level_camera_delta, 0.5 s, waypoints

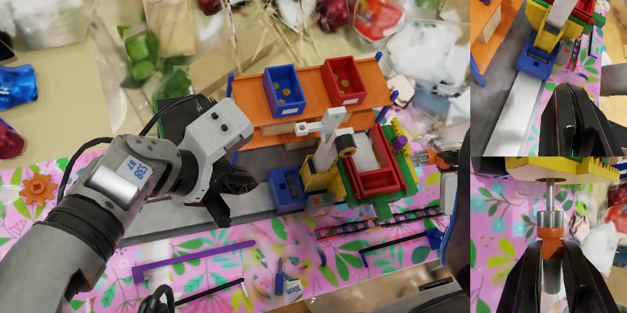R 354 643 330, -41 68 60, -16 -70 69, 14. L 75 584 261, 77 61 20, 47 -31 -83, 0. Camera 715, 9 89 45, 100 -10 0

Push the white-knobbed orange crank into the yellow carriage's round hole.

R499500500501499500486 L504532500502497499500
